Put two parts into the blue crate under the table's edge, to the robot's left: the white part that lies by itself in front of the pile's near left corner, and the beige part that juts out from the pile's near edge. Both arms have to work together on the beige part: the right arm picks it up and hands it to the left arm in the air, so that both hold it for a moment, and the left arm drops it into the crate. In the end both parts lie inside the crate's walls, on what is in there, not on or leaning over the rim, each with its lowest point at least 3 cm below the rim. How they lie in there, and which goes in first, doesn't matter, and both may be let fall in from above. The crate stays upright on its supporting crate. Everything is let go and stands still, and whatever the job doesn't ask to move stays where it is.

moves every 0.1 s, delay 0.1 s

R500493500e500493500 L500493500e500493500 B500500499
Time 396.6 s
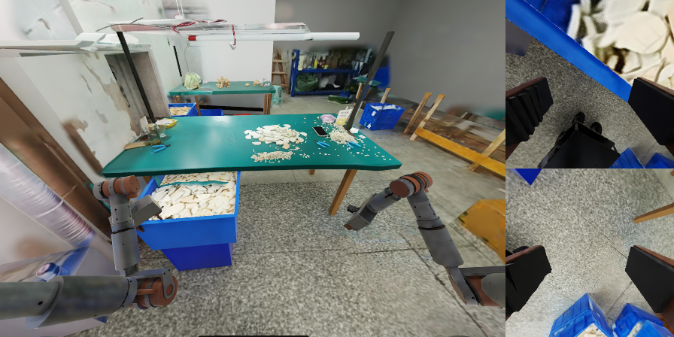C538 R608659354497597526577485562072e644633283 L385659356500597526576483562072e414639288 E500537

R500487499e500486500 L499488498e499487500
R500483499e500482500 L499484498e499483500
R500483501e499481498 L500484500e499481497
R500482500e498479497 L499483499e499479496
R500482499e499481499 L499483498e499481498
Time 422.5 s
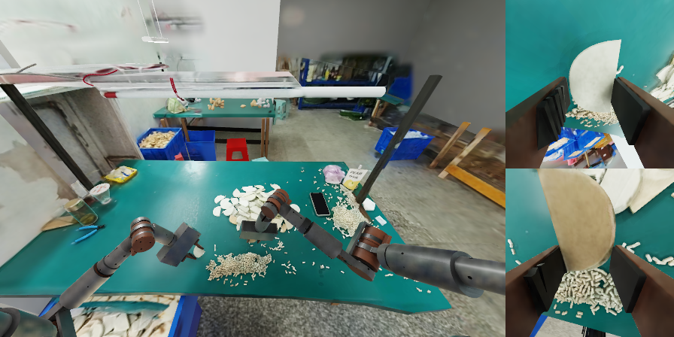C538 R496681347480596519598519505041e578630298 L434684333543590512560462571038e367648268 E500537

R493498497505488503490 L480501468504510493490e701512436
R493499497505488503490 L482500461506511489490e701492471
R486498496507481504490 L481502436505519484490e628482486
R485498495508478504490 L475503424506524481490e538490478
R485498496509478504490 L470501430508524481490e474501468
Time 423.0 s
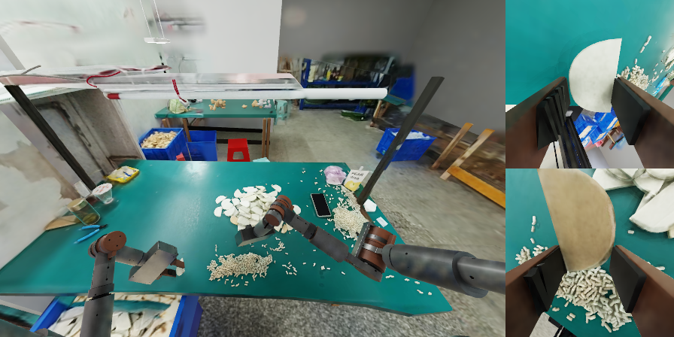C538 R489681345466591523589523540041e584631299 L420685315560580507570443543038e407651244 E500537

R485498495509479504490 L463502445508520487490
R485497495508478504490 L463504450508521488490
R485497495508478504490 L463505452508521488490e437496469
R485498496509479504490 L458509454505511496490e448491461
R485498495509479504490 L454514454501502504490
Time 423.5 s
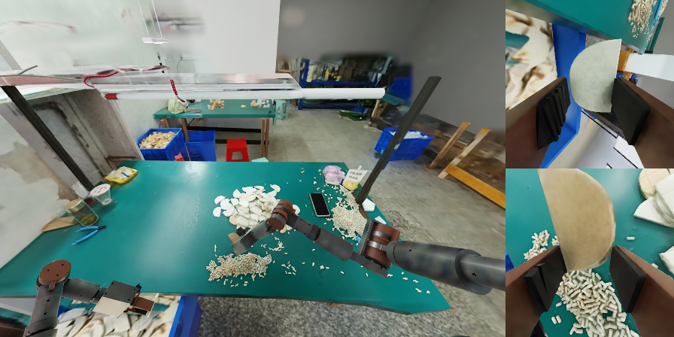C538 R480679342449584520562519576041e589631301 L402687286577563491563423505038e386650228 E500537

R486498495508478504490 L455517457500498505490
R485498496508478504490 L454519459500496506490
R485497496508479505490e498498502 L453519459500496507490
R485497495508479505490e495498501 L453519458500497506490
R487498496507482504490 L460516464500497505490
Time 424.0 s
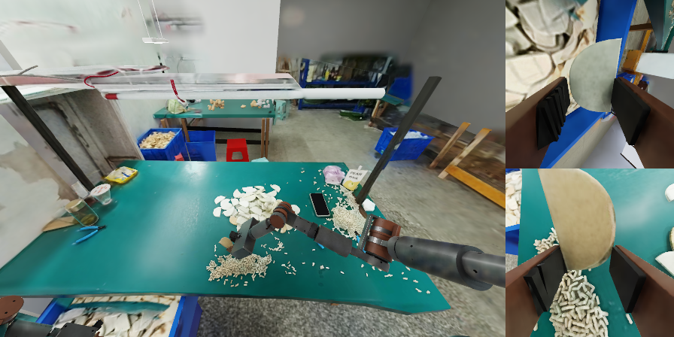C538 R472679339437577509523507597041e590629303 L378697265571570495570429506038e375643210 E500537

R489499497505485503490 L466513471500497504490
R492498498504490502490 L477509480500498503522
R495498499503494501490 L485506486500499502522
R497499499501497501490 L493503493500500501509
L498500498
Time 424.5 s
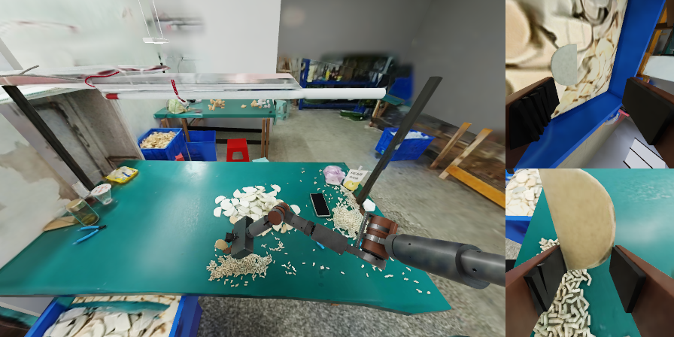C538 R468678338432573502502500600041e588627304 L364703253568574498574433508060e370639203 E500537

hold
hold
hold
L508496507500500499474
L515493513500501498474
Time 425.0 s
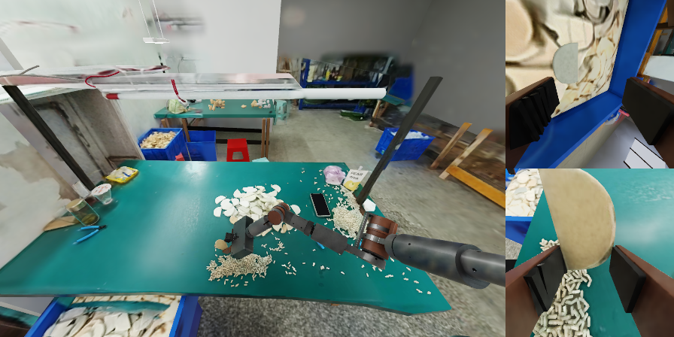C538 R467678338432573502502500600041e588627304 L364703254567574498574433508051e370639203 E500537

L526489522500502497491
L534485529499503496500
L540482535500503495500
L543480538500503494500
L544480538500503494500
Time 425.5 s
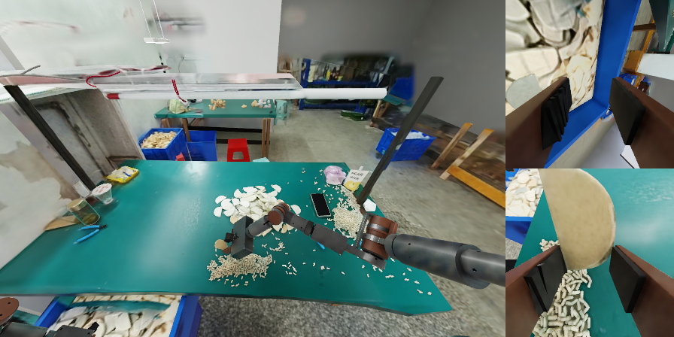C538 R467678338432573502502500600041e588627304 L380695267572569494570429507035e375644211 E500537

L544480538500503494500
L543480539500503494500
L542479541500503495500
L541479542501501499500e509508529
L540479543502498502500e509506526
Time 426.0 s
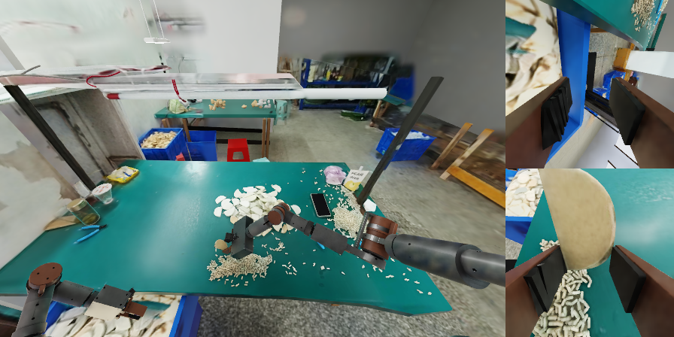C538 R467678338432573502502500600041e588627304 L403684287577562490563423505035e383650229 E500537

L538478541501498502500
L538477543501498502500
L538478544502498502500
L538478544502498502500e517501539
L538477544501498503500e512499539
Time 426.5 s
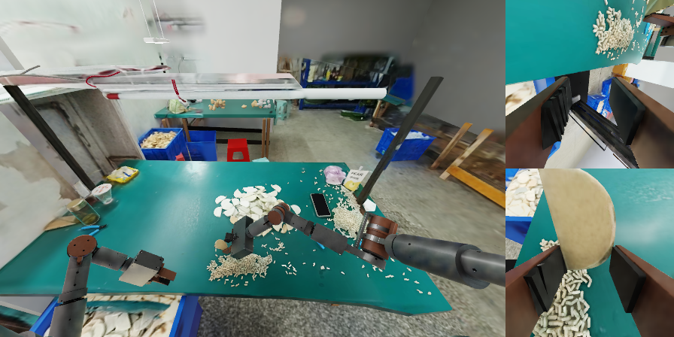C538 R467678338432573502502500600041e588627304 L423674309575566494566425508035e392653246 E500537

L537477543501498503500
L538478543501498502500
L539478543501497502500
L536484536501498502500e505494531
L532491528501499502500e497495523
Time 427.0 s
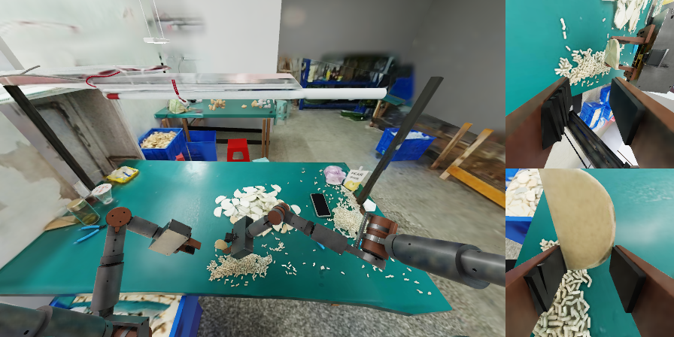C538 R467678338432573502502500600041e588627304 L444662331572569498569428511034e401651266 E500537

L521501515
L515505507
L507504501e493501499
L502500500e491501499
hold
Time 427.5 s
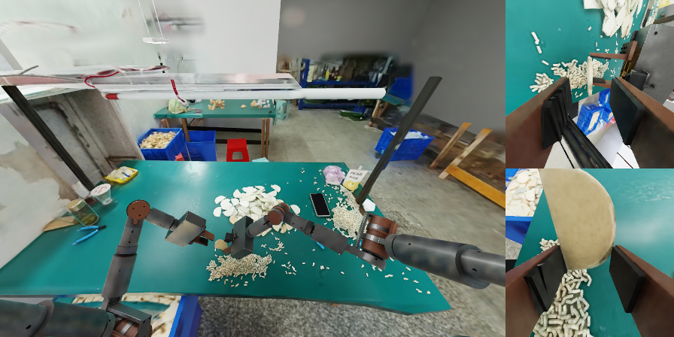C538 R467678338432573502502500600041e588627304 L453662337571570499570429511034e401650271 E500537

hold
hold
L506505500
L512510501
L514512500
L514511499e487502496
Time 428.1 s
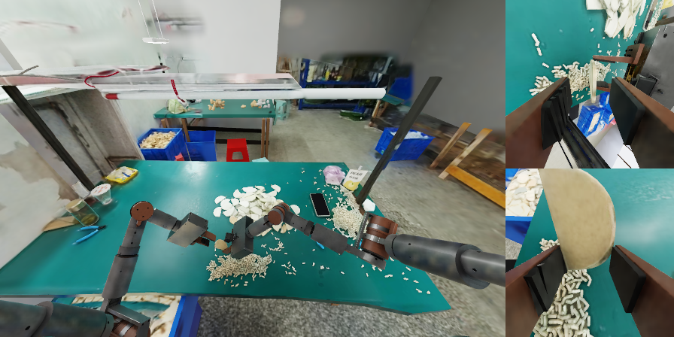C538 R467678338432573502502500600041e588627304 L455665338571571500570430511034e400650270 E500537

L512511499e482503497
L508512498
L507508499
L505505500
L503502500500500500465e489500501
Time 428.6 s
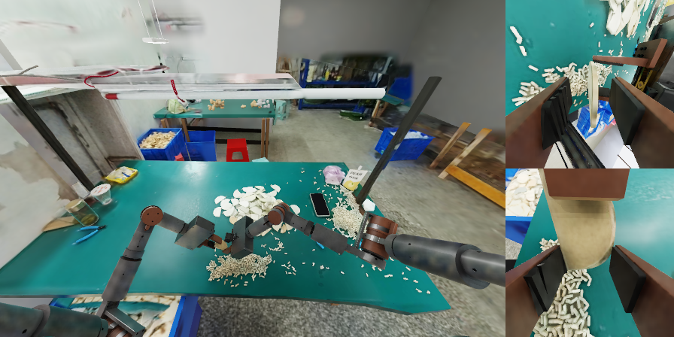C538 R467678338432573502502500600041e588627304 L460670338571571499570430511034e397651269 E500537

L501500500500500500465e488500501
L498502499500500501486
L500500500499499500495
L500499500499499500495
L500499500499499500495
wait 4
R500499500500500500520
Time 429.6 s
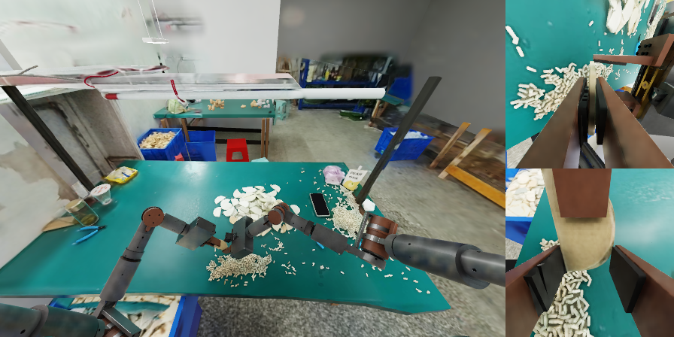C538 R467677338432573501502500600041e587627304 L461671337571571499571430509005e394651269 E500537

R501500500500500499520
R501500500500500499508 L500500500503502500495
hold
hold
hold
